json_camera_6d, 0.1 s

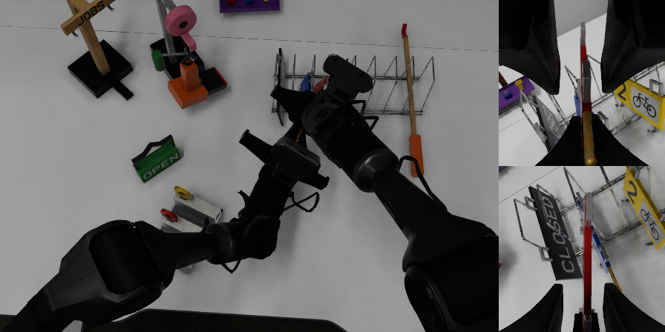R 104 -95 914, -7 -24 97, 86 49 18, 27. L 85 -66 940, 36 -80 49, 85 49 18, 5. Camera 954, 0 -40 -92
{"right": {"position": [0.104, -0.095, 0.914], "rotation": [0.512, -0.841, -0.172, 0.856, 0.485, 0.177], "gripper": 0.027}, "left": {"position": [0.085, -0.066, 0.940], "rotation": [0.382, -0.349, -0.856, 0.851, 0.493, 0.179], "gripper": 0.005}}

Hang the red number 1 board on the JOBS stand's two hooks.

{"right": {"position": [0.105, -0.091, 0.901], "rotation": [0.512, -0.842, -0.173, 0.857, 0.485, 0.175], "gripper": 0.037}, "left": {"position": [0.085, -0.069, 0.933], "rotation": [0.367, -0.337, -0.867, 0.858, 0.483, 0.175], "gripper": 0.000}}
